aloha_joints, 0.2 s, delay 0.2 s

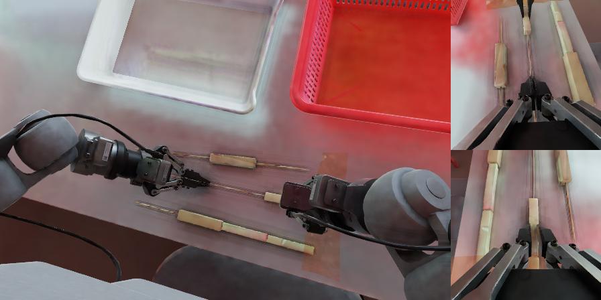R joints -69 42 -2 116 -12 -26 -59, 227 -70 14, -1 52 -85, 100 3 0, 13. L joints 77 -37 -4 -108 -3 4 51, 223 96 12, 2 -71 -71, -100 -2 0, 2. Camera 184 -164 845, 13 27 -95, 24 -94 -24
[1.351, -0.649, -0.069, -1.885, -0.045, 0.068, 0.893, 0.02, -1.208, 0.735, -0.032, 2.019, -0.208, -0.450, -1.022, 0.13]

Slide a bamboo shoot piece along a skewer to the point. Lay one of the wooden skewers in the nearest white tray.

[1.352, -0.649, -0.070, -1.883, -0.045, 0.066, 0.894, 0.00, -1.215, 0.731, -0.026, 2.019, -0.206, -0.447, -1.021, 0.32]
